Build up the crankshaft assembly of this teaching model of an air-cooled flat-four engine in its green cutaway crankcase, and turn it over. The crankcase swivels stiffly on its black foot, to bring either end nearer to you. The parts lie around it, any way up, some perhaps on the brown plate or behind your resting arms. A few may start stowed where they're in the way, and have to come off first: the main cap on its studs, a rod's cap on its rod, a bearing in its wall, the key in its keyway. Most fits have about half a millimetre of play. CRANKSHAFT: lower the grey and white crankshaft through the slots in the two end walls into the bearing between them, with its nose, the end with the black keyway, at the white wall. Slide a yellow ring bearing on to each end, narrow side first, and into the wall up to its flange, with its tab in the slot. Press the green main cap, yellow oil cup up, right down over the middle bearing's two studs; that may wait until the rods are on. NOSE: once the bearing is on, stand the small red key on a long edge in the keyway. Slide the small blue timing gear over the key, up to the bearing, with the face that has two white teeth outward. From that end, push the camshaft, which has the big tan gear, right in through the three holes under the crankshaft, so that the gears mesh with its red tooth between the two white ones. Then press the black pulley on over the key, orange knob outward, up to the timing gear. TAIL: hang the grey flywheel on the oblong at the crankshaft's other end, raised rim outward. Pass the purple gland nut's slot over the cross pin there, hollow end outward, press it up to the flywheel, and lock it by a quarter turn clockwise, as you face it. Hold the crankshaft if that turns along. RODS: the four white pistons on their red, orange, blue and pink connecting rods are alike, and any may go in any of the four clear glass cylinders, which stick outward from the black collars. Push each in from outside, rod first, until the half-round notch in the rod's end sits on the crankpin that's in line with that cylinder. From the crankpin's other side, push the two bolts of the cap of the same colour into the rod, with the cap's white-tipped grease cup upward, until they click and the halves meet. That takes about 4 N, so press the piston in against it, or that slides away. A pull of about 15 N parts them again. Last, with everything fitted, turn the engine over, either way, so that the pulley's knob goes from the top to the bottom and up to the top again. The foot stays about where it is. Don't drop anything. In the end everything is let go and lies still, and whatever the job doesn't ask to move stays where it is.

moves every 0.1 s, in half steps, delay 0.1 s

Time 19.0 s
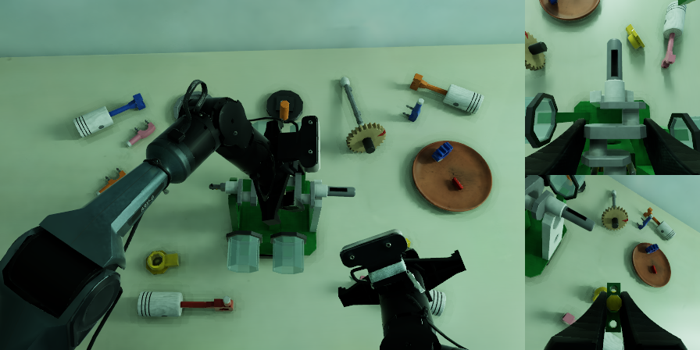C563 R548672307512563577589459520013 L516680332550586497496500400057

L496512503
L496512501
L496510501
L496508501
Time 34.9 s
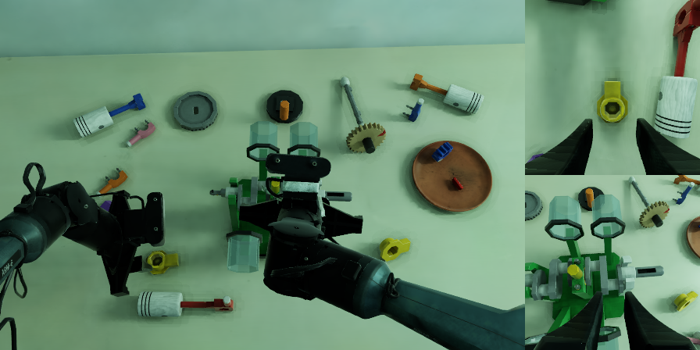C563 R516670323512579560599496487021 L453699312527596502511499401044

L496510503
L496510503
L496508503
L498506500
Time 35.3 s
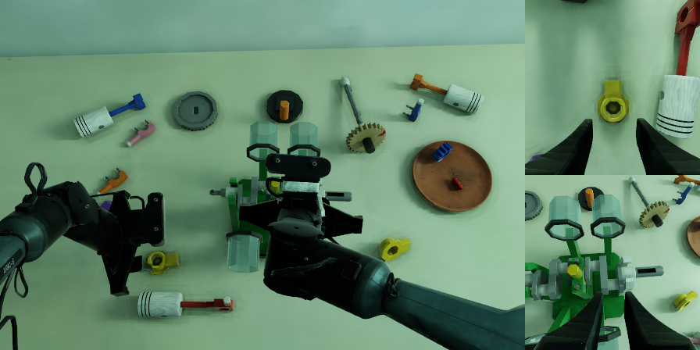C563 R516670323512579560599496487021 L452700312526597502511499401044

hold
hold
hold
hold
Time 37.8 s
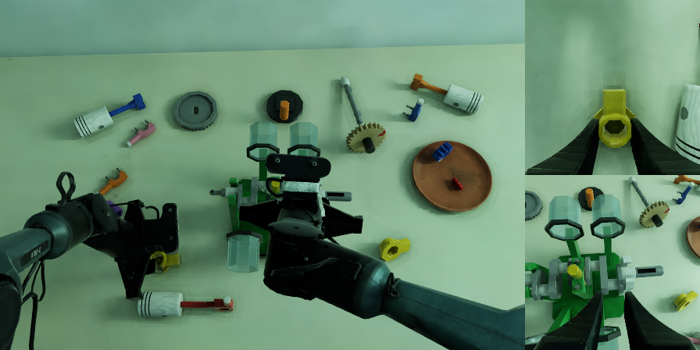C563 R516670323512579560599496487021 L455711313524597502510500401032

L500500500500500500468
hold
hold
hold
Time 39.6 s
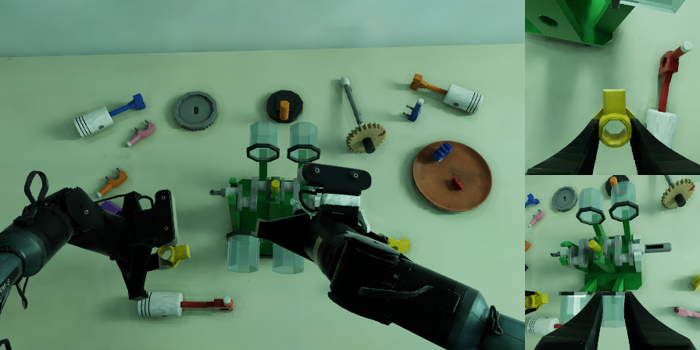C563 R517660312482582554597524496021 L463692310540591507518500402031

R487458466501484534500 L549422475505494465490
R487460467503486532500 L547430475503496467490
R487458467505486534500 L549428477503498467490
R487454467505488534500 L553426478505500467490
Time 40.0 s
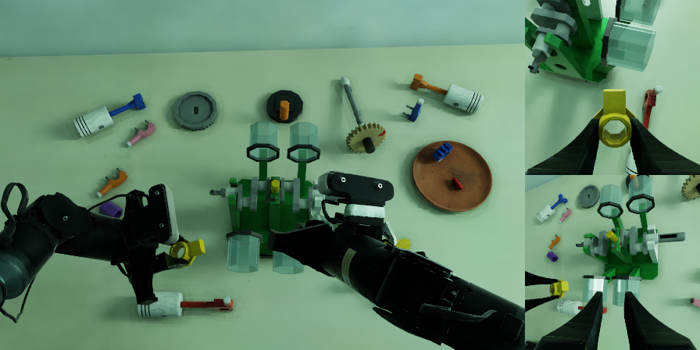C563 R516654306465578552591541502021 L471681307555583512522499402031

R488456471505488532500 L551430478505500467490
R481466481506490529500 L556432480507502467490
R475476492506490529500 L562432479507504465490
R473484496506492525500 L560436479505504467490
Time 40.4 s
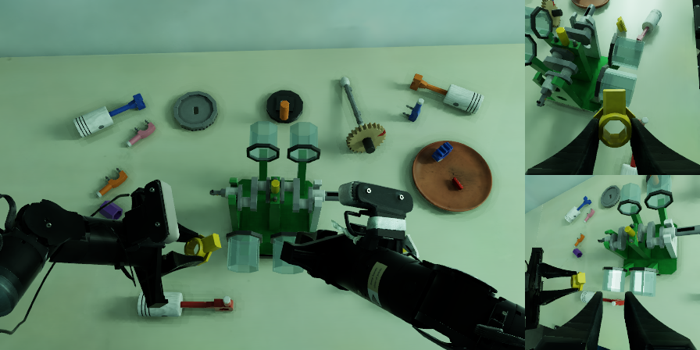C563 R515649301450570551584555507021 L479670305568571516524499403031

R478486499505494518500 L566440484503504467490
R484488500504496512500 L571446488501504467490
R490490501505496505500 L569452490502502469490
R492490503505498505500 L554464494503500475490
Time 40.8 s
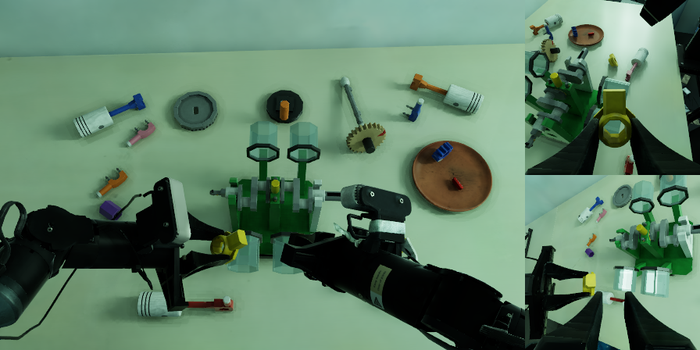C563 R513648301444566551579561509021 L489662303580558516523496403031

R492490503503498504500 L544476498499500482490
R492490503 L538484500498498486490
R492492503 L536488501498498488490
R494492501 L531490502499498490490
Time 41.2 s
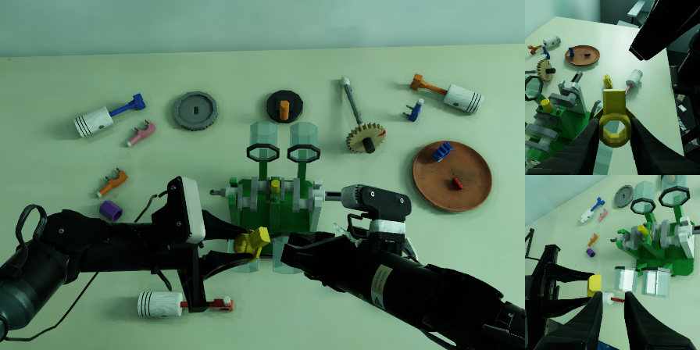C563 R513648301443565551579561509021 L497658303585549517523494403031

R494494501 L524494501499500492490
R496496501 L522494501497500492490
L520494501497500492490
L520494499499500492490
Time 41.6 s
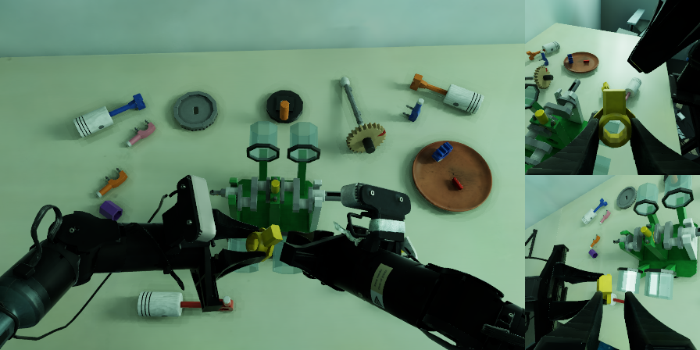C563 R512647301442564551578562510021 L501657303587546517523492403031

L520494501499500494490
L514494500
L508496501
L506496501
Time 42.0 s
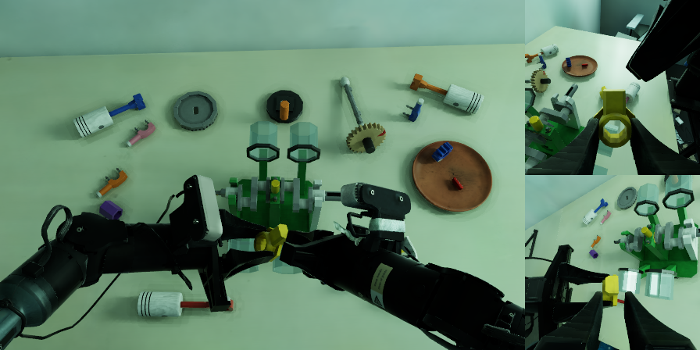C563 R512647301442564551578562510021 L503657303588544517523490403031

L504496501
L504494499
L504494499
L504494499
L502496502
L502496502
L502496502
hold
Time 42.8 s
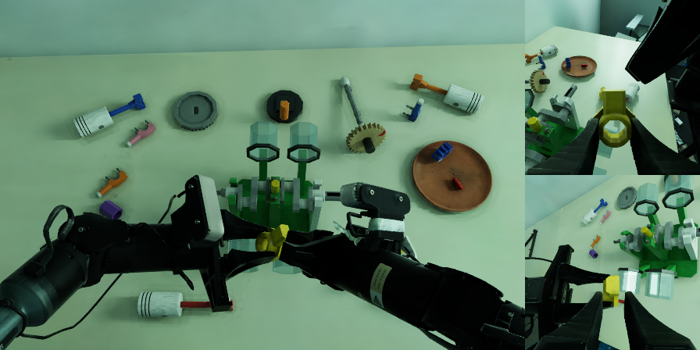C563 R512647301442564551578562510021 L504657303588544517523490403031

hold
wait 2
R491508507
R484516512500500502500
R480518515
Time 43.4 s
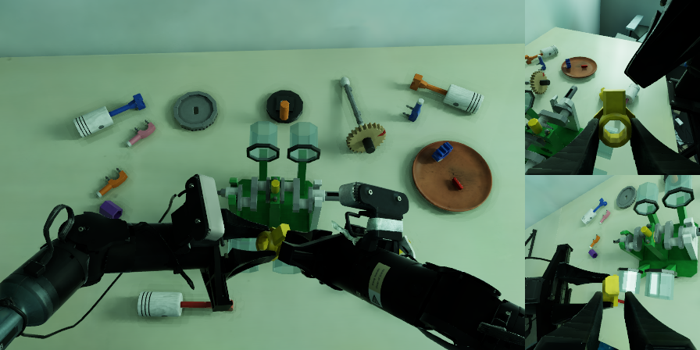C563 R512648301443564551578562510021 L504657303588544517523490403031

R482516515
R488516514
R492516513
R490516512 L499498496
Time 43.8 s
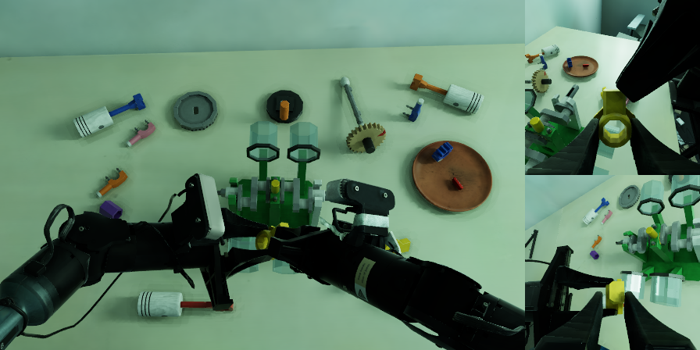C563 R509650304442564551577563510021 L503657304588544518524490403031

R487516510 L501496494
R487518510 L503494492
R489518508 L505494489
R491516505 L506492487499506496490
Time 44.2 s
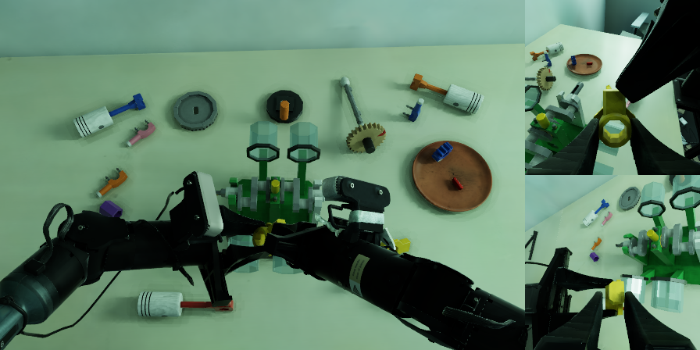C563 R508650305442563552577563510021 L502658305587545519526491404031

R492514503 L508492485499506496490
R492512501 L510490484499506496490
R494512501 L510490484499506496490
R494512501500498500491 L510490484499506496490
R494512501500498500491 L510490484499506496490
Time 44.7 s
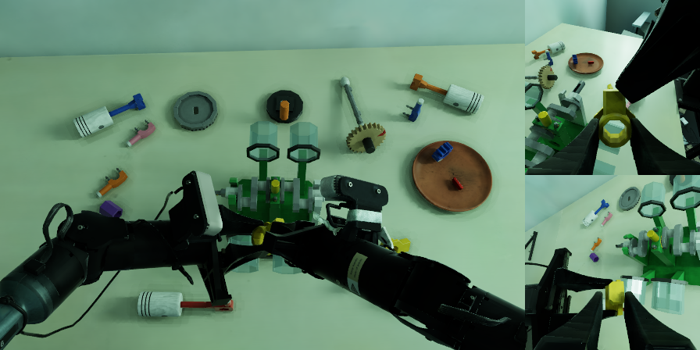C563 R508651306442563552577563510019 L502658306587546520527491404031

R492510501500498502495 L510490484499506496490
R490508501 L510490484501508496490
R490506501 L510490484501508496490
R490506501 L510490484501508496490
R490508501500498502486 L510490484501508496490
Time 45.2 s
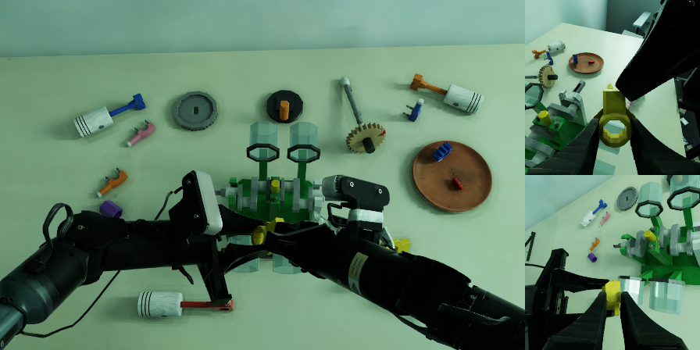C563 R508651306443564552578562509014 L502659306587546520527491404031

R490508501500498502486 L510490484501508496490
R492510501 L510490482501508496490
R496512501 L508490485501508496490
R496512501 L508490485499506496490
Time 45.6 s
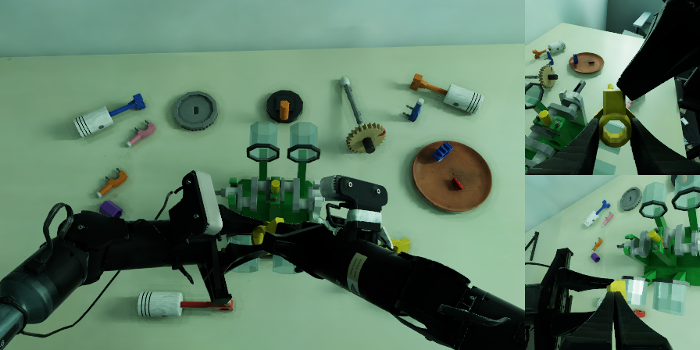C563 R507651306441562552577563510000 L502659306587546520527491404031

R496514501 L508490485499506496490
R496512501 L508490485499506496490
R496512501 L508490485499506496490
R496512501 L508490485499506496490
R496512501 L508490485499506496490
R496514501 L508490485499506496490
R496512501 L508490485499506496490
R496512501 L508490485499506496490
R496514501 L508490485499506496490
R498502500500500500529 L508490485499506496490
R500492500502500502529 L508490485499506496490
R513492494500500498518 L508490485499506496490
R531500489497502492500 L506492487500506498490
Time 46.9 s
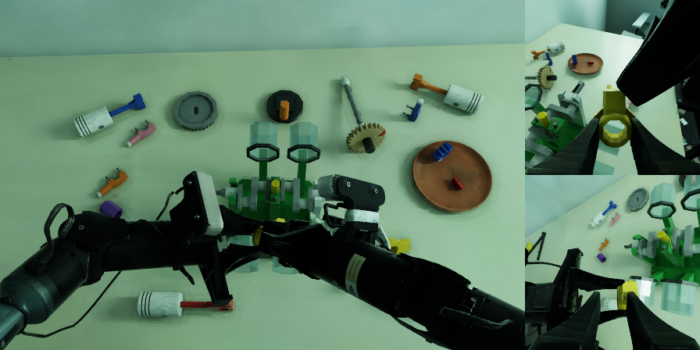C563 R506648305439560552575566512027 L503658305587545520527490404031

R543490478497502492500 L503494490
R552476468499502494500 L496498503
R538480472 L487508524503490504490
R524490482 L484516531503486506490
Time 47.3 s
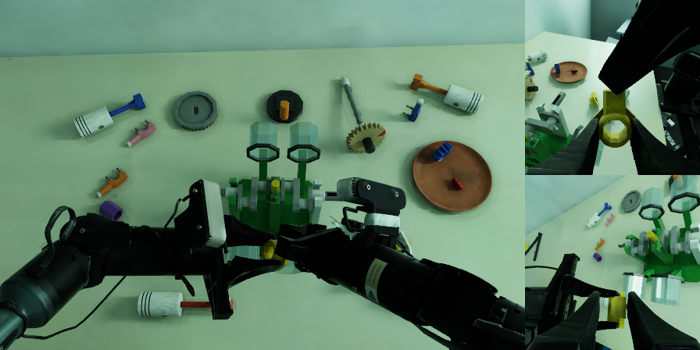C563 R511645302441562552576564511027 L506655299591541511517489402031

R511500490 L486518526501488508490
R507500495 L489516522501490506490
R507500495 L492512513499494504490
R506502497 L495510507
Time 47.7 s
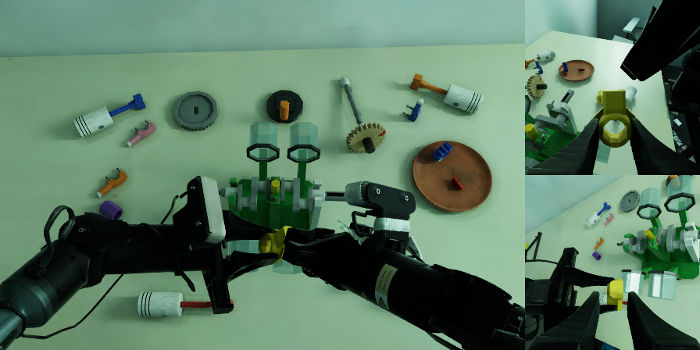C563 R513644301442562552577563510027 L504656302589542516522491403031

R504502497 L498508502
L500506500
L500506498
L500504498
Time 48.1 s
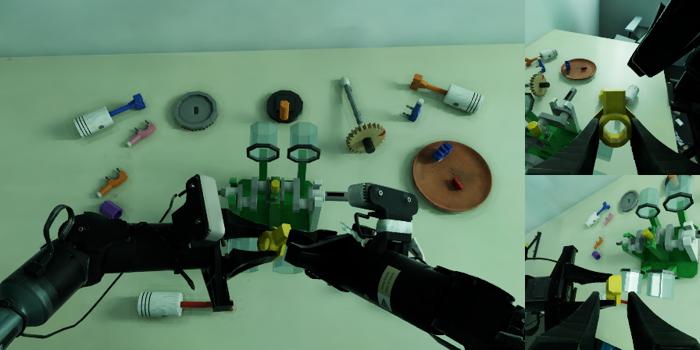C563 R513644300442562552577563510027 L504656303589543516522491403031

hold
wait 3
R515506506489498494500 L504496499502500500490
R526510510482494488500 L508494499504500501490
R523506509480494489500 L508492499
